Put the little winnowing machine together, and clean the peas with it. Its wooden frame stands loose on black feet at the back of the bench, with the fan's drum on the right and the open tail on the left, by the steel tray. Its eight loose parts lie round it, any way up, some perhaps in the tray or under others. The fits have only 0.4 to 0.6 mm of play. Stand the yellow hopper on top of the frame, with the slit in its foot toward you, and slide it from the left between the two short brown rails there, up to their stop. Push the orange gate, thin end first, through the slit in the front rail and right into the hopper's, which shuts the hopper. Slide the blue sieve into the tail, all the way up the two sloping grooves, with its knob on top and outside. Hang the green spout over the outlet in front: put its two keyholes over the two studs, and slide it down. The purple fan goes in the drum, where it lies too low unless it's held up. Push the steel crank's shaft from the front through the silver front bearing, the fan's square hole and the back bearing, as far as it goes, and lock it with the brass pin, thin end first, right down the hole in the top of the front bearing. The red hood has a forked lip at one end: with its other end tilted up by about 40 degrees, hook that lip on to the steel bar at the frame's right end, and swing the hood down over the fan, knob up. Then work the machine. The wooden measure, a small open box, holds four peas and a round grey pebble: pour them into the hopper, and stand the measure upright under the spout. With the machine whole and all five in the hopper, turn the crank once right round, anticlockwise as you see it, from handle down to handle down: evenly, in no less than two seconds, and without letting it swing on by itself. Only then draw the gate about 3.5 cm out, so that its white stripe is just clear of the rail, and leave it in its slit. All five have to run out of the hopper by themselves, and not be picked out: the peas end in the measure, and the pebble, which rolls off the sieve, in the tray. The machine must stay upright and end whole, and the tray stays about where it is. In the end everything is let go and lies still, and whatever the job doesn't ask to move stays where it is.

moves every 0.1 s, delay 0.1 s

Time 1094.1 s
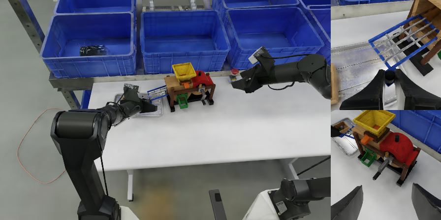C552 R565622380441564549565501576059 L482663391540554574592482464011

L497500502
L498500502
L498500501
L498500501
L498500501
hold
L501500502
L503499503
L506499504
L509498505
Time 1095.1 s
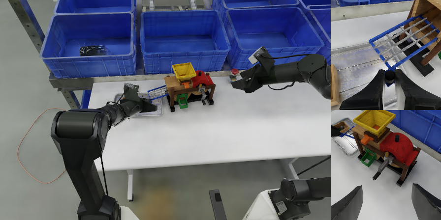C552 R565622380441564549565501576059 L482663391539554575592483464011

L512498505
L515497504
L516497503
L517497502
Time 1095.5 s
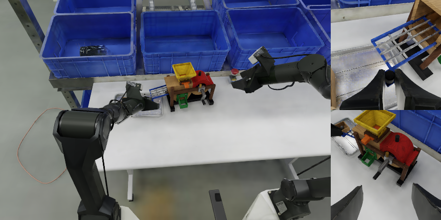C552 R565622380441564549565501576059 L484662393538554575592482466011

L513498501
L510499500
L507499499
L506499499
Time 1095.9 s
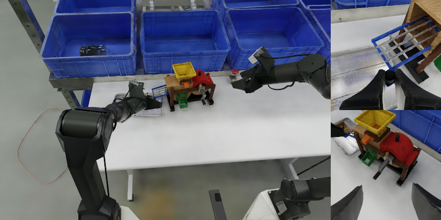C552 R565622380441564549565501576059 L486662394537554575593482467011

L505499499
L505500498
L505500498
L504500499
L503500499
L502500498
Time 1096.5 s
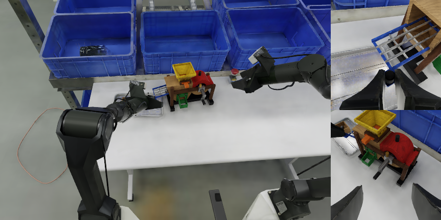C552 R565622380441564549565501576059 L487662394538554575593481467011

L502500499
L502500499
L501500499
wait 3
L505499500
L510498500
L513497502
L516497503
L514498502
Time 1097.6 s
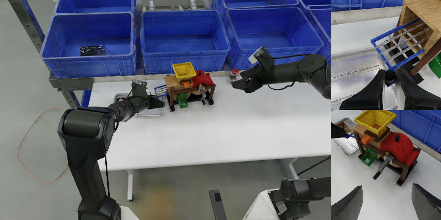C552 R565622380441564549565501576059 L490661394539554575592481466011

L512498502
L510499502
L509499503
L505500502
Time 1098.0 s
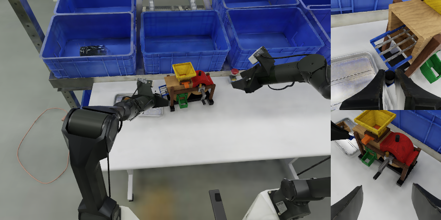C552 R565622380441564549565501576059 L495660395539553575592482465011

hold
L497502500
L496502500
L496502500
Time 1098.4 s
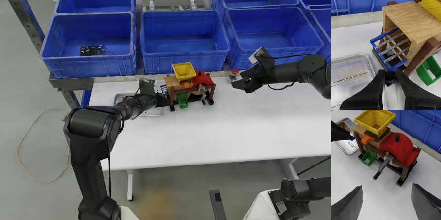C552 R565622380441564549565501576059 L497660396540553575592482465011

L496502500
L497502500
L497502500
L496502500
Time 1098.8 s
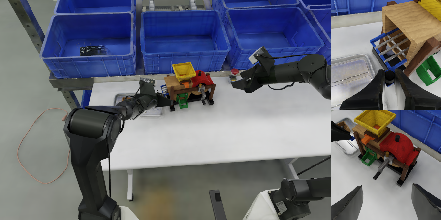C552 R565622380441564549565501576059 L497660396539553575592482465011

L496501500
L497501500
L497501500
L497501500
L502500501
L506499502
L509498502
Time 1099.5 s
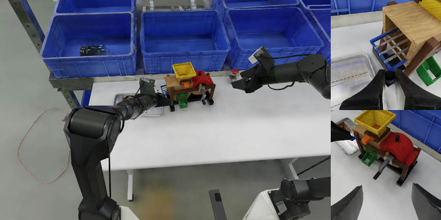C552 R565622380441564549565501576059 L497660396539554575592482465011

L512498503
L513498503
L513497503
L512497503
